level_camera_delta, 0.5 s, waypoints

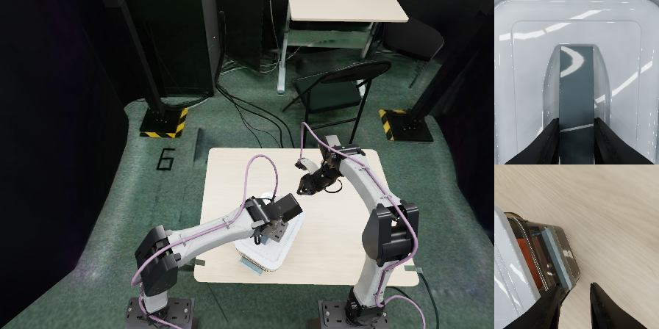R 196 801 444, -47 88 0, 75 40 52, 22. L 78 799 315, 18 93 32, 85 2 -52, 24. Camera 969, 0 82 57, 100 0 0

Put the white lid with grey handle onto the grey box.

R497496507524470522499 L501504497498502499476
